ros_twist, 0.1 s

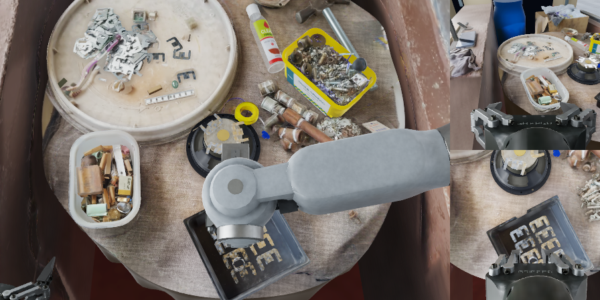R 327 -5 101, 10 -2 -99, -11 -99 1, 37. L 304 335 195, 79 -23 -57, -29 -96 -1, 102. Camera 98 35 1024, 38 -4 -92, -10 -99 0

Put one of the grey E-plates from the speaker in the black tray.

right_twist: {linear: {x: 0.233, y: 0.018, z: -0.024}, angular: {x: -0.05, y: -0.08, z: -0.51}}
right_gripper: {position: 0.048}
left_twist: {linear: {x: 0.000, y: 0.000, z: 0.000}, angular: {x: 0.00, y: 0.00, z: 0.00}}
left_gripper: {position: 0.102}
